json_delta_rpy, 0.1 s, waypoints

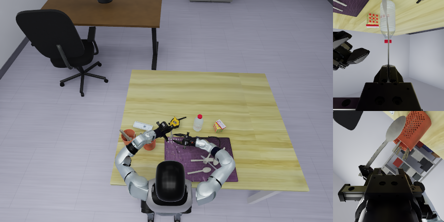R 325 2 182, 24 96 -15, -78 10 -62, 29. L 370 22 219, 59 -74 -31, 78 62 0, 1. Camera -184 20 1184, 57 4 -82, 9 -100 1

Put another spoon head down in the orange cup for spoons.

{"right": {"position": {"x": -5.8, "y": -16.7, "z": -30.0}, "rotation": {"roll": -12.6, "pitch": -5.9, "yaw": 7.5}, "grip": 0.38}, "left": {"position": {"x": -0.1, "y": 0.1, "z": -0.6}, "rotation": {"roll": 0.2, "pitch": -0.2, "yaw": -0.1}, "grip": 0.00}}
